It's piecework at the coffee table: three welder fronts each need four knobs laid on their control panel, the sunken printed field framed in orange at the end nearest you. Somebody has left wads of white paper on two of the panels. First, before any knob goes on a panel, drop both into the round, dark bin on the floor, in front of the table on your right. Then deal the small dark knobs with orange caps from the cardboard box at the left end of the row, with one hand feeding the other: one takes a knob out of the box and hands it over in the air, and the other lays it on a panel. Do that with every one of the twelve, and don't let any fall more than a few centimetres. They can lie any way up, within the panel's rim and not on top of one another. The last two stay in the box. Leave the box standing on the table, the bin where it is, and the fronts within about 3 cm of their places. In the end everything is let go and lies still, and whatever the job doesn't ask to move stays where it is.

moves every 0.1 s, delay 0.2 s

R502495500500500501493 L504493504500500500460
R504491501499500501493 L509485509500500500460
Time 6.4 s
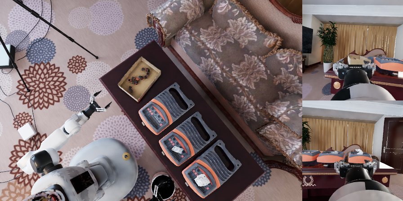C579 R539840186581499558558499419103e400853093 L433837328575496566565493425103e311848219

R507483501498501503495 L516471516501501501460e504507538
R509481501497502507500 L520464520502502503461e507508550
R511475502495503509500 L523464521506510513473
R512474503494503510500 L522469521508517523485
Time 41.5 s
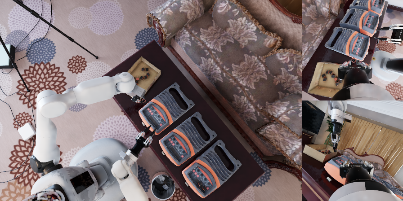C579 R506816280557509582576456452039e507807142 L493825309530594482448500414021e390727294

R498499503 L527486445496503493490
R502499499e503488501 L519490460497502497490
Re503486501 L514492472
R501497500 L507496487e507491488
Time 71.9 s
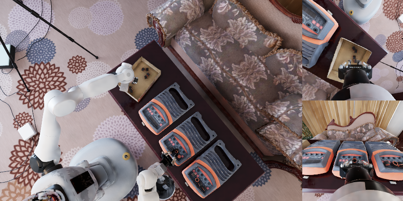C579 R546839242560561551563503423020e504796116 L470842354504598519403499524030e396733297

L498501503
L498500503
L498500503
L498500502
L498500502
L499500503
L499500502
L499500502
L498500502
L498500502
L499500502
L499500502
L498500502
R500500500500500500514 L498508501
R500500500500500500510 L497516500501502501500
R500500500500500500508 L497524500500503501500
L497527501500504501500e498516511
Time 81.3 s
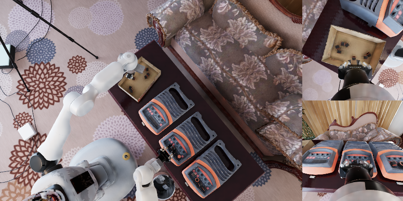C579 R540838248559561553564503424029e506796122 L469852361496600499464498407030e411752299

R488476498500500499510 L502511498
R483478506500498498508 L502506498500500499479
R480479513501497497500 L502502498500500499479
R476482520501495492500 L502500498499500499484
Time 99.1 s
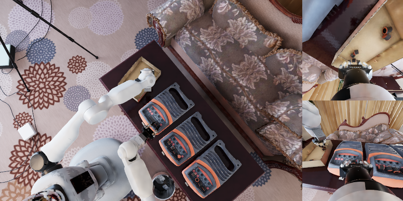C579 R516836283554561558571503430030e508790160 L493856379496586551400498495030e426763291

R491488500501495491510 L500499501500500500484
R491488501502494490510 L500500500500500500491
R488491503502492489507 L500491495500500500491
R488490504503492488500 L500482490500500500491e491482503
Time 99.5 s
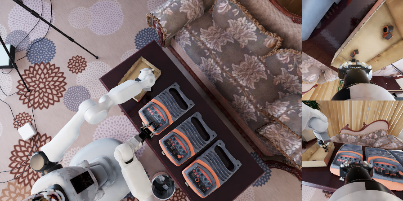C579 R513829283558553562575496434037e509785160 L493856380496586551400498495019e425762292

R486491505502492487500e499488502 L501468479500499499490e486469502
R485491507502491486500e499488504 L501464467497497498490
R484490510503491484500 L502466456490491494490
R483493510503491485500 L503471450484485490490
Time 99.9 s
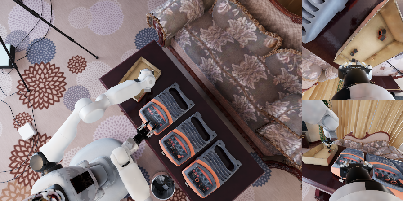C579 R509823286559538571580484442039e509783159 L493845373496586551400499493019e421754292

R482494511502490484500 L502475448481480487490
R483493511502490484500 L503477446479478485490
R484496511502491485500 L502481443477478485490
R486496511503492486500 L502482442477478486490
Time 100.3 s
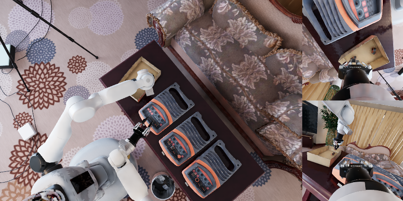C579 R503819291556521580581468452039e508781162 L494834352502596528407512465019e413743293

R487498510502493490500 L502483441477478486490
R489498510501495492500e499506505 L502483440477478486490
R492496508501497495500e499508505 L501483440477478486490
R493500506 L502483439478479485490
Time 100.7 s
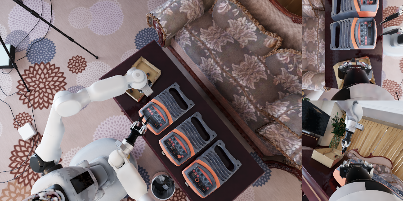C579 R498816296550509586579456458039e508781164 L496827329518598500427513432019e398739299

R496498504 L501484442482483488490
R497498502 L499485444484487491490
L500488455491494495490e482490498
L498492468496498498490e494481490
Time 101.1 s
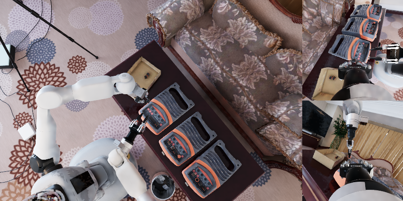C579 R497816297550509586579455459039e507782165 L498820308538591483451504413019e382737304

L499496483
Re500506500 L498500493
Re500506499 L499500498
L500499497
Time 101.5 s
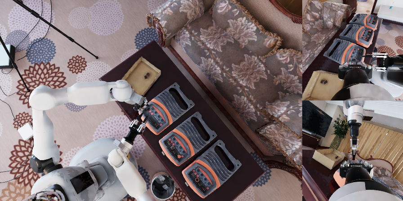C579 R496816297550509586579455459039e507782165 L497818301540590481453503412019e379734303

L500499497
L500499498
L500499498
L500499498
L500499498
L500499498
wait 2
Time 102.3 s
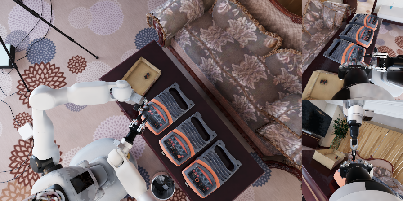C579 R496816297550509586579455459039e507783165 L497818300540589481453502412019e379734303

hold
R505502510
R511504519
R514504521 Le505487490
R513503518 Le507482487
R508502510500501500469e499509504 L499501502
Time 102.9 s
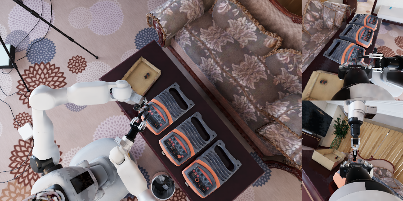C579 R499817303549509587580455459039e507784167 L497818300541589479453501412019e379733302

R504500503500501500469e500508500 L499501502
R501501500500500500477
R501500500500500500487
R501500500500500500487
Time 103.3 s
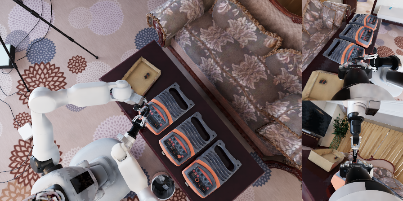C579 R501817305550509586579455459021e507786169 L497818300540589480453502412019e380730300

R501500500500500500487
L501500501500500500514
L501500501500500500513
R505506497500501501490 L496496504500500500510e502488490
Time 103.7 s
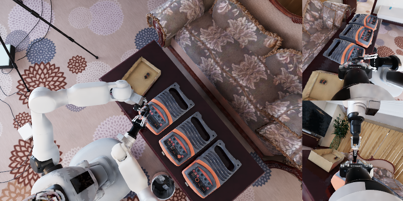C579 R501817305549509587579455459021e507786168 L497818300540589480453502412020e380729299

R508511493499502503490 L492494507e499484487
R512512486497507512490 L484501521503506502500
R513508480495511520490 L478511530505512503500
R510498480496513523490e502513492 L475518539509521505500
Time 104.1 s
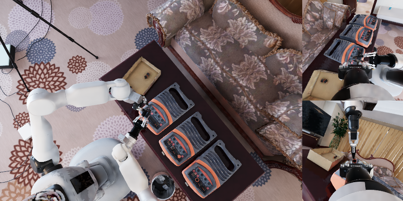C579 R504822302553516583581460456021e507788167 L494817302539590479449502414030e381727297

R511497480496513523490e501513494 L475520539511529506500
R509504484497512523490 L477520540513531507500
R510507487497512521490 L477519540513531507500
R509514493496512521490 L477519539513532507500
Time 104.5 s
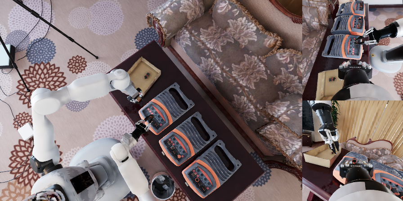C579 R509825293558540571581484444021e507791165 L483825317524595480420508441030e385729298

R508516497496512520490 L476520539513532507500
R507519500498509514490 L477520538513532507500
R507521502499506508490e499499505 L477520537513531508500
R504521501499502504490e500494502 L478520534511526507500
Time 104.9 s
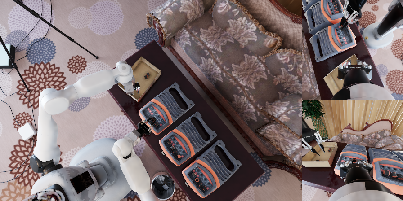C579 R511832291555558560573501432021e507793167 L474832332507599490401506487030e391733299

R504515501 L480520531509522505500
R503508500 L484517523505512503500
R501504500 L488515516502504501500
Re500491502 L494509510e494510508
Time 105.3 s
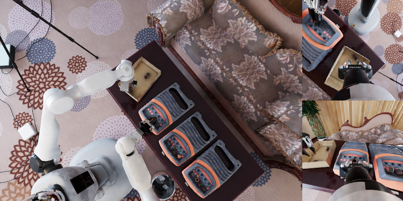C579 R512838291553561559572503431021e507792168 L466839344499600501402499518030e393736300

Re500491502 L496504505e495507506
hold
L499500502
L499500502
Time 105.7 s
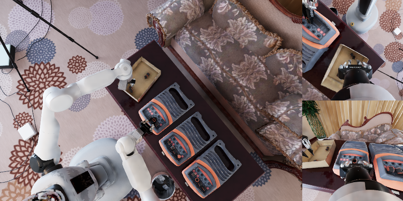C579 R512839291553561559572504431021e507791168 L465842346499600502402499519030e392738302

L499500502
L499500502
hold
hold
hold
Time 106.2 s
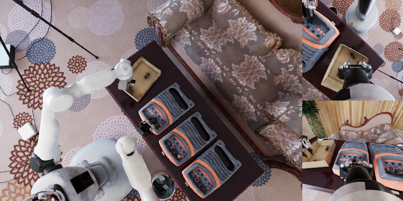C579 R512839291554561559572503431021e507791168 L465842346499600502402499519030e392738302

R500500500500500500514 L499508501
R500500500500500500510 L499516500
R500500500500500500508 L500524498
Re500488501 L499527498
R499497498e500484501 L498525498e497518511
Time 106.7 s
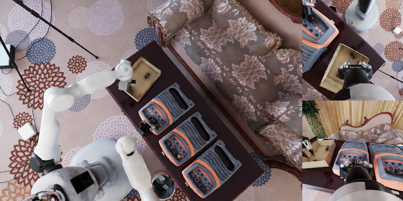C579 R512839291554561559572503431030e507790168 L465846347499600503402499519030e392740303

R499492497 L498521499e495518511
R496489496500500499500 L500515498
R495486495500500498500 L501511498
R494484496501497495500e501484496 L501505499500500500479
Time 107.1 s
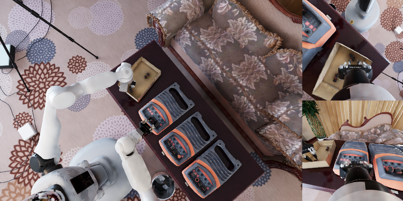C579 R511837290554561558572503431030e507785167 L464855346498600503402498519030e392745305

R494485498502495492500e501482494 L500502499500500500479
R495488498502494489510 L501501499500500500484e495508505
R492490498502493488510 L501501499500500500490e494509506
R491490499503492487507 L500492498499500500490
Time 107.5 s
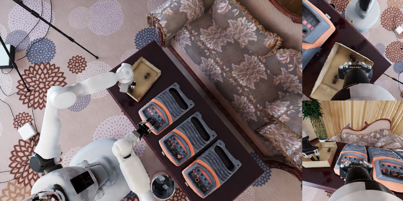C579 R510831290557553563576497435032e507781166 L465856347498600503402498519020e392746306

R490491500503492487500 L500481499499500500490
R490492500502493487500 L504470497
R490492502502493488500e499490500 L507466494499498498490
R489491503502492487500e499491500 L512467486497491497490
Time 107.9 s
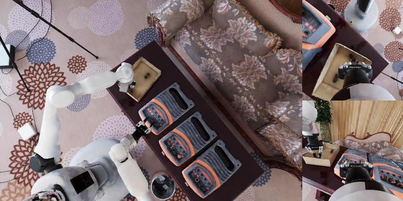C579 R507826290559539571580485442039e507779165 L464850346497600503402497519020e390746306

R488490504502491485500 L516469480494485496490
R487493505503491485500 L520472473491478495490
R487494506503491485500 L524473469490472493490
R488496506502492487500 L526476465489469493490
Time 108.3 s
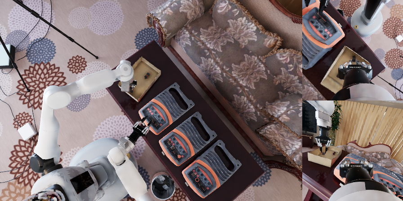C579 R503820293556523579582470450039e507776165 L469838339502600495400502497020e388741305

R490496505502493488500 L527479461488469493490
R491496505501495491500 L527481461487469492490
R491497505501496493500e500507503 L527481460487469492490e486488496
R492495506501497495500e500509502 L526482460488469493490e485489497
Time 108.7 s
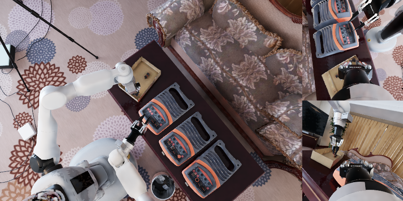C579 R499818295552512585580458457039e507776166 L481829324518597484413508451020e385738304

R495499504 L524483461489469494490
R497497503 L522484461489475494490
R498498501 L520484463491480495490
L516488471495489497490e503485490
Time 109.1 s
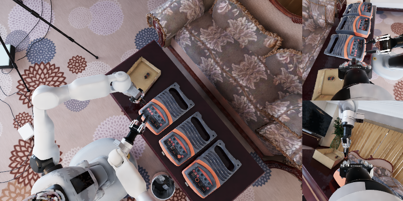C579 R496816297549509586579455459039e507777167 L492822309536591481443505418020e380735303

L512491477498497499490e509479485
Re501508498 L505496491
Re501508498 L501499497
hold
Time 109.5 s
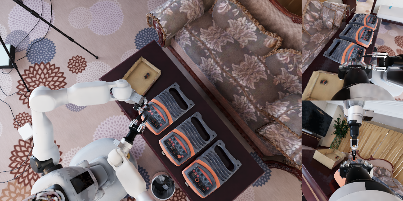C579 R496816297550509586579454459039e507777167 L498818300540590480452503413020e380731301

hold
hold
hold
hold
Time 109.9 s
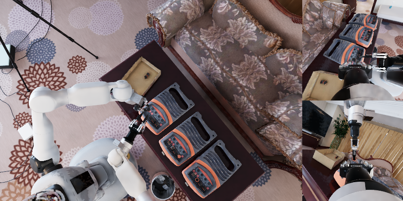C579 R496816297550509586579455459039e507779167 L497818300540590480452502412020e380731300

R506501509
R513503517
R516502519 Le505488490
R515502517e499511505 Le506484487
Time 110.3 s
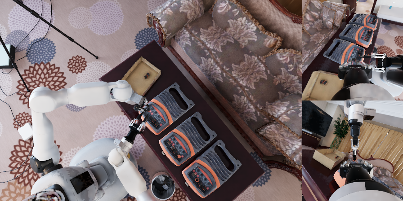C579 R498817300549509587580455460039e507780167 L497818300540589480452502412020e380730299

R508500510500501500469e500510502
R504501503500501500469
R500500500501500500477
R500499500501500500486
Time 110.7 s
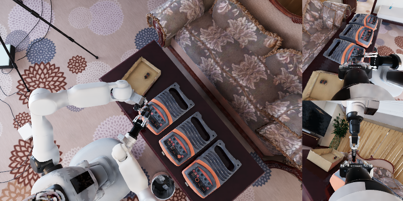C579 R502817305550509586579455459023e506782169 L497818300540589480452502412020e382727297

R500499500500500500486
R500499500500500500486
L500501500500500500514
L500500501500500500513
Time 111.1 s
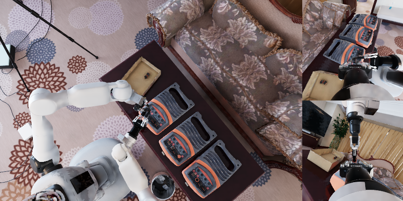C579 R502817305550509586579455459023e506782169 L497818300540589480452502412020e382727297

R503505498500501502490 L497496505500500500510e502490491
R506511495499502504490 L495493508e501487488
R508511490497507512490 L495498524502502502500
R507508486496510518490 L497508536504504504500
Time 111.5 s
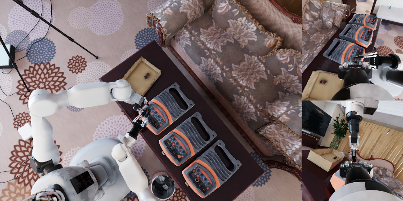C579 R503819304550511586580457458023e507783168 L496817301540590480452502412031e384726295

R502502489497510519490e501515498 L498517549512511509500
R503506491496510519490e500517501 L499519551517518513500
R502513495496512523490 L501518552519520515500
R504514498496514525490 L500518554519520515500
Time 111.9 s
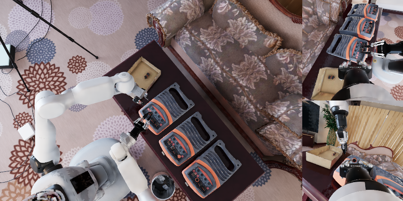C579 R505825298557532576582475449023e507787168 L494823317525596487437506423031e394727292

R503514501496512522490 L500518553519520515500
R504512502496511520490 L500518553519520516500
R504515502497509514490 L500518551519520516500
R505515503499506509490 L500519551519520515500
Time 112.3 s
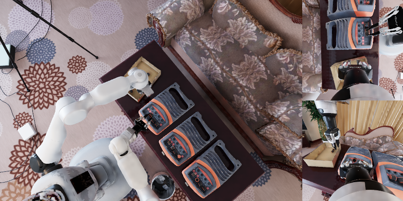C579 R506832296555556563577498436023e505791172 L493831338502600509415507447031e413736288

R503518502499503505490e499493503 L499518545515516512500e522532500
R503514502e500489502 L499518541512512510500e515533504
R503506501 L500515528506506505500
R501503500 L500512518502502501500
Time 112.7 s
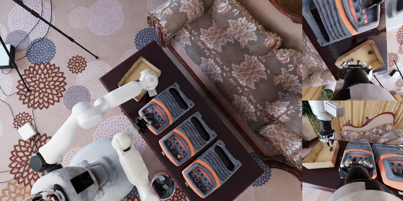C579 R507838297553561559573504432023e504791175 L492839356489594532404499471031e425748286

L500504510
Re500493501 L499500506
Re500493500 L499499503
L499499503
